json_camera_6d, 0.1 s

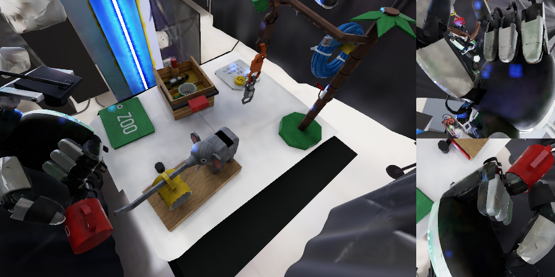R -190 102 250, 31 93 -20, -39 -6 -92, 2, tips 16 85 74, 15 57 77, 15 73 13, 34 72 4, 50 73 -9. L 225 -250 331, -23 88 42, -22 37 -90, 34, tips 35 -105 68, 35 -44 70, 19 -73 9, 32 -72 -5, 47 -70 -19. Camera 402, 2 -52 -85
{"right": {"position": [-0.190, 0.102, 0.250], "rotation": [0.865, -0.363, -0.347, -0.394, -0.063, -0.917], "gripper": 0.002, "thumb": [0.016, 0.085, 0.074], "index": [0.015, 0.057, 0.077], "middle": [0.015, 0.073, 0.013], "ring": [0.034, 0.072, 0.004], "little": [0.050, 0.073, -0.009]}, "left": {"position": [0.225, -0.250, 0.331], "rotation": [0.948, 0.299, -0.112, -0.224, 0.369, -0.902], "gripper": 0.034, "thumb": [0.035, -0.105, 0.068], "index": [0.035, -0.044, 0.070], "middle": [0.019, -0.073, 0.009], "ring": [0.032, -0.072, -0.005], "little": [0.047, -0.070, -0.019]}}

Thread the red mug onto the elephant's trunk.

{"right": {"position": [-0.183, 0.107, 0.246], "rotation": [0.862, -0.397, -0.315, -0.380, -0.096, -0.920], "gripper": 0.000, "thumb": [0.016, 0.086, 0.074], "index": [0.015, 0.057, 0.077], "middle": [0.015, 0.073, 0.013], "ring": [0.034, 0.072, 0.004], "little": [0.050, 0.073, -0.009]}, "left": {"position": [0.225, -0.250, 0.331], "rotation": [0.947, 0.300, -0.112, -0.223, 0.368, -0.903], "gripper": 0.037, "thumb": [0.035, -0.105, 0.068], "index": [0.035, -0.044, 0.070], "middle": [0.019, -0.073, 0.009], "ring": [0.032, -0.072, -0.005], "little": [0.047, -0.070, -0.019]}}
